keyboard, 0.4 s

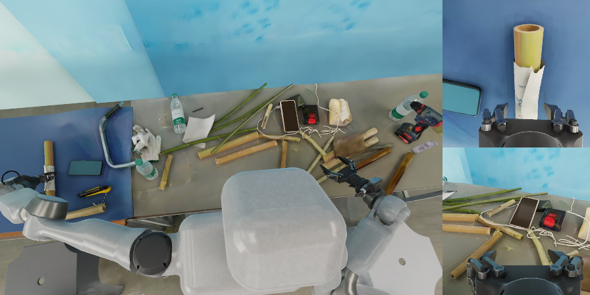R 465 1056 316, -38 56 74, 89 2 45, 89. L -840 1172 288, -13 87 48, -96 0 -27, 64. Camera 1198, -1 94 34, 100 1 0

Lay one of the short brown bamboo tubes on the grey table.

L> r15 w1
